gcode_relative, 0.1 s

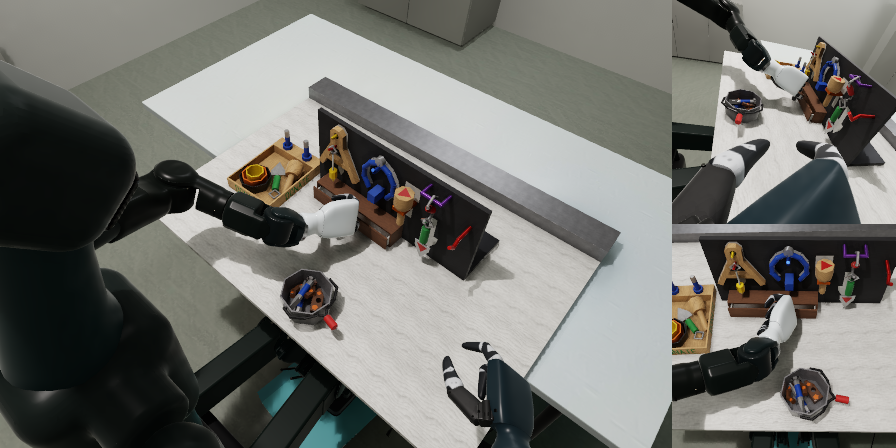R 379 -352 257, 30 89 -33, 94 -22 26, 25, tips -6 70 200, 0 112 197, -12 80 139, -35 88 135, -57 99 133. L 584 70 55, 52 48 -70, 69 -72 2, 18, tips -15 89 186, -7 160 172, 5 111 123, 28 117 119, 51 127 115. Camera 28 -422 942, 47 43 -77, 67 -74 0

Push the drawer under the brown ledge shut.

T1 G91 G1 X0.0 Y0.0 Z0.0 A0.0 B0.0 C0.0 S29.5
T2 G91 G1 X3.3 Y-0.3 Z0.0 A0.0 B0.0 C0.0 S0.0
